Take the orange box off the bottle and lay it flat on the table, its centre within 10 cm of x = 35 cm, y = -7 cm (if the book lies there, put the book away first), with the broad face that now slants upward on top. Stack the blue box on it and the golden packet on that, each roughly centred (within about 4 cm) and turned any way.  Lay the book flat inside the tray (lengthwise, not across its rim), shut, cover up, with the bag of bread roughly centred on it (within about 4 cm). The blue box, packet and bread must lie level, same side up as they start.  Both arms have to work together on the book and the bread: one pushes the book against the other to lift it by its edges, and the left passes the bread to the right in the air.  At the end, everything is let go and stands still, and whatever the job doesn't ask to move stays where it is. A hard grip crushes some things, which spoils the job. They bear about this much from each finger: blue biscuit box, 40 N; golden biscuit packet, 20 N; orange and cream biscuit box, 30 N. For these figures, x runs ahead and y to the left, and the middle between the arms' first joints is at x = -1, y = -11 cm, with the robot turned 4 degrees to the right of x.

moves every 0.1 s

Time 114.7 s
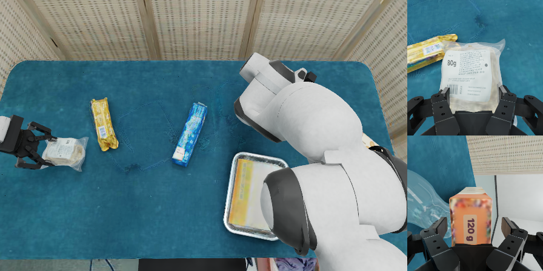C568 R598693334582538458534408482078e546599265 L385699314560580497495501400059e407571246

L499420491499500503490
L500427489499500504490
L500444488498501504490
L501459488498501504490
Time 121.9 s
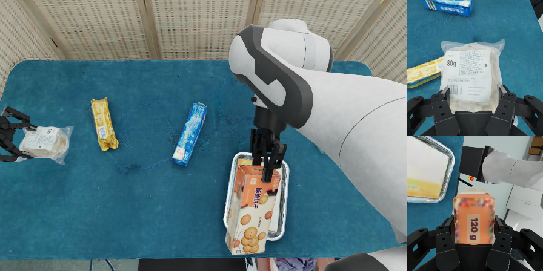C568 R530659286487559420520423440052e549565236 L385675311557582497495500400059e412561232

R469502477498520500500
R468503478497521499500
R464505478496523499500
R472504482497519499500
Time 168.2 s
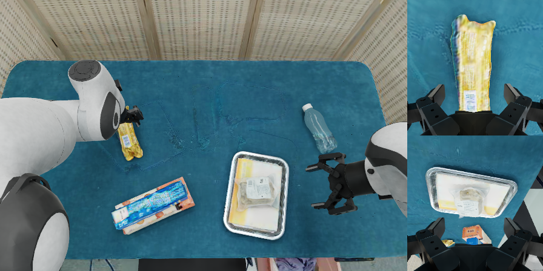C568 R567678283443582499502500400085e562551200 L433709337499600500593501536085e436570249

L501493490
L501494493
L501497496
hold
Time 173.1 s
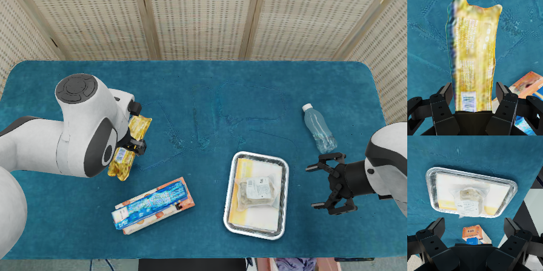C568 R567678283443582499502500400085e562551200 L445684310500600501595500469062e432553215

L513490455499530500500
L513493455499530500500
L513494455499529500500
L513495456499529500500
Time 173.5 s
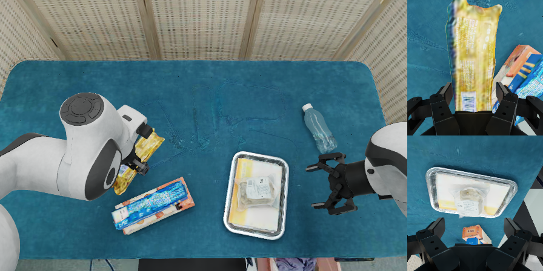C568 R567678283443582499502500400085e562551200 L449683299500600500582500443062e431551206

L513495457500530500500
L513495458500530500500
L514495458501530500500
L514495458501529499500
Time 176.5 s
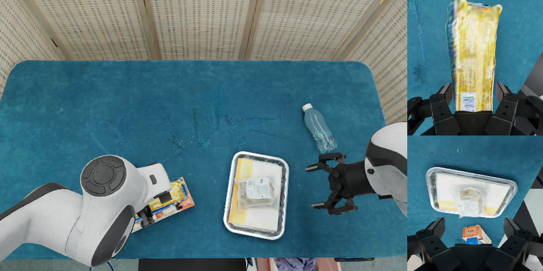C568 R567678283443582499502500400085e562551200 L459689274499600500542500409062e427551192

hold
hold
hold
hold
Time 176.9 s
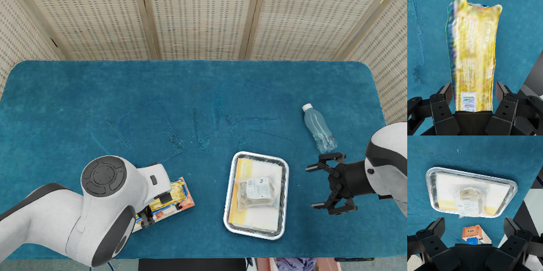C568 R567678283443582499502500400085e562551200 L459689273500600500542500409062e427551192

L500502500
L500504500
L500507500
L500509500
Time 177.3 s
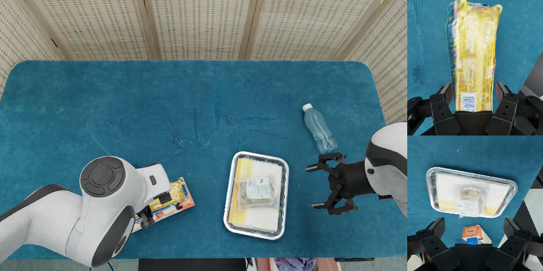C568 R567678283443582499502500400085e562551200 L459690273500600500542500409062e428551193

L500509500
L500509500
L501508500
L501507500
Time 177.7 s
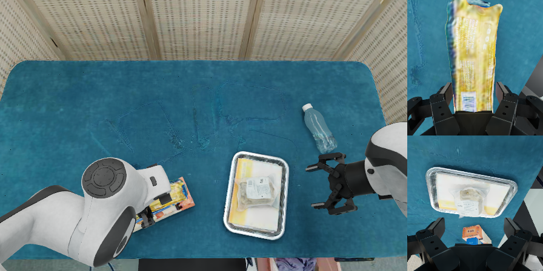C568 R567678283443582499502500400085e562551200 L459692273500600500542500409062e428551195

L501506500500500500523
L501506500500500500523
L501506500500500501521
L500504500499500501509
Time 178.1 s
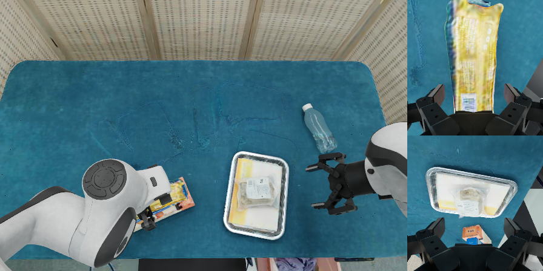C568 R567678283443582499502500400085e562551200 L459693273500600500542500409085e429550196

L500503500
hold
L501496501
L501491501
L499479501
L498466501
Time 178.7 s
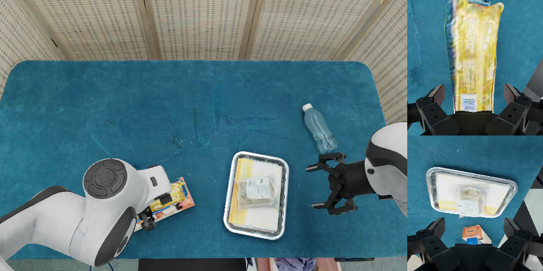C568 R567678283443582499502500400085e562551200 L459693273500600500542500409085e428551195

L486455500
L475448499
L462451498
L455457497
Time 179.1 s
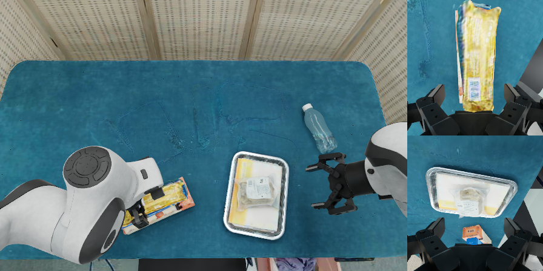C568 R567678283443582499502500400085e562551200 L455682274502600498542498409085e424552184

L455466496
L459474495502500503500
L465481494501500504500
L470485493501501504500
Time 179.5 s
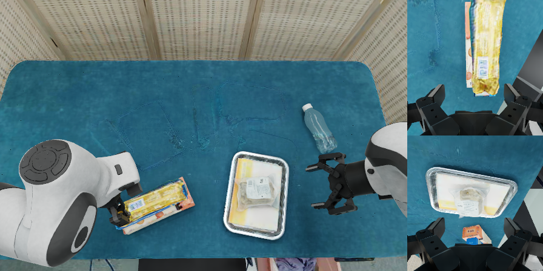C568 R567678283443582499502500400085e562551200 L446675275504600499542498409085e421554175

L473487493501501504500
L475488494501501504500
L476489494500500505500
L477489493500500505500
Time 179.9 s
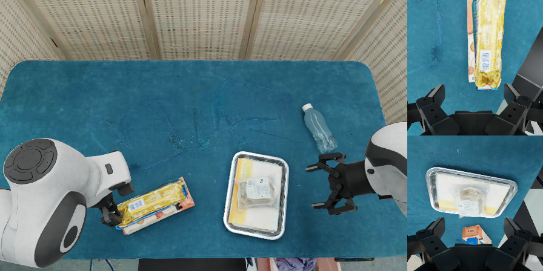C568 R567678283443582499502500400085e562551200 L443673275504600499542498409085e420555172

L477489494500500505500
L478488494501500505500
L478488495501500504500
L481489495501500504500
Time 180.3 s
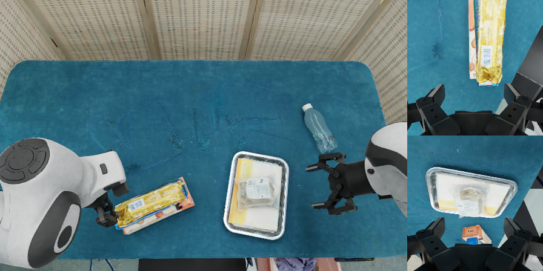C568 R567678283443582499502500400085e562551200 L440672274504600500542498409085e420555171

L483490494500500504500
L484492494500500505500
L485492494500501505500
L485493495500501505500
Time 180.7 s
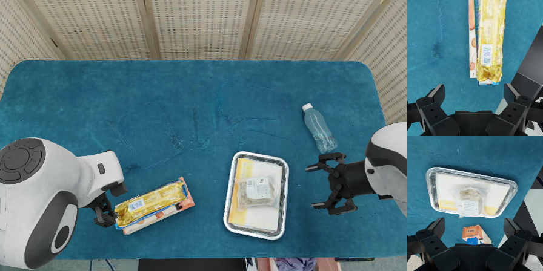C568 R567678283443582499502500400085e562551200 L440672274504600499542498409085e420555170

L486493495500500505500
L486493495500500505500
L486493495500500505500
L486493495500500505500
L486493495500500505500
L486493495500500505500
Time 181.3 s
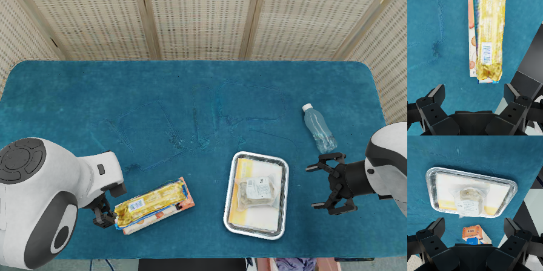C568 R567678283443582499502500400085e562551200 L439672274503600499541498409085e420556170

L488492496501499504500
L492493498501499503500
L496496498
L499499498
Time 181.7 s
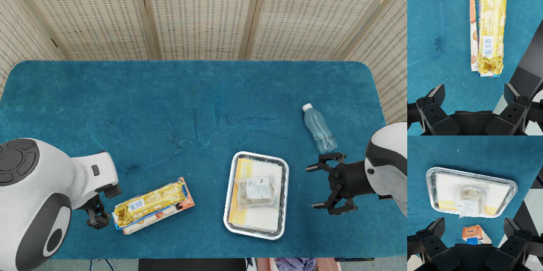C568 R567678283443582499502500400085e562551200 L436670273501600500541499409085e420557167

hold
L500501499
L500501499
hold
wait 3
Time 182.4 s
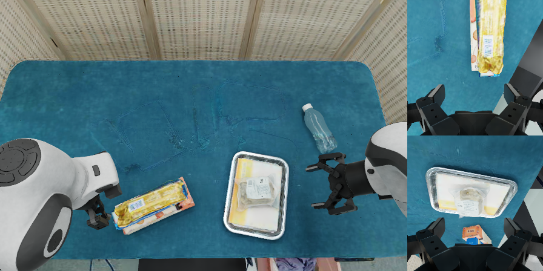C568 R567678283443582499502500400085e562551200 L437670273500600500541500409085e420557167

hold
hold
hold
hold
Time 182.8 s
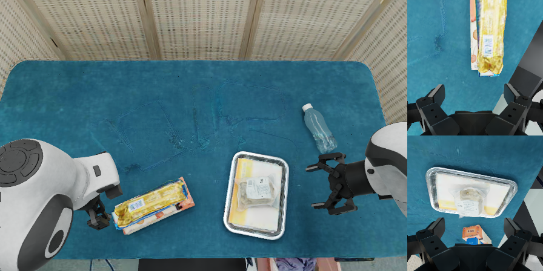C568 R567678283443582499502500400085e562551200 L436670273500600499542500409085e420557167

hold
hold
hold
hold
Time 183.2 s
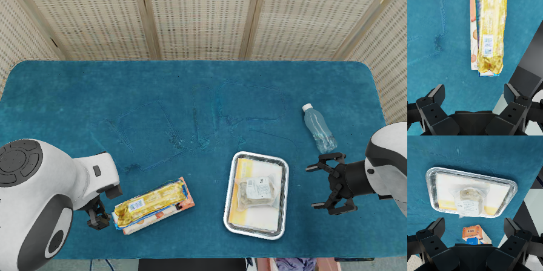C568 R567678283443582499502500400085e562551200 L436670273500600499542500409085e420557167

hold
hold
hold
hold
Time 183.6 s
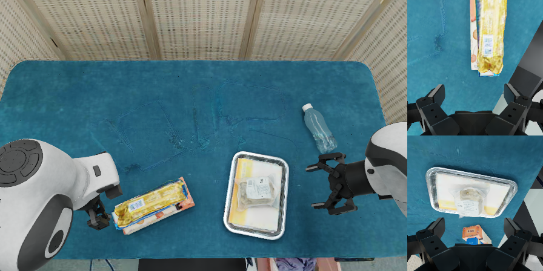C568 R567678283443582499502500400085e562551200 L436670273500600499542500409085e420557167

hold
hold
hold
hold
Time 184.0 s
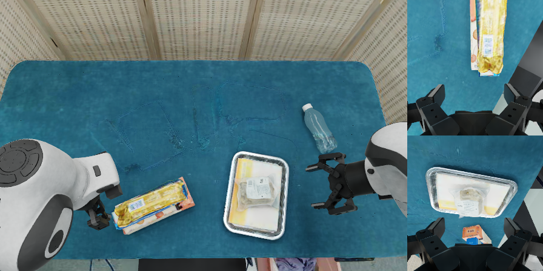C568 R567678283443582499502500400085e562551200 L436670273500600499542500409085e420557167

done
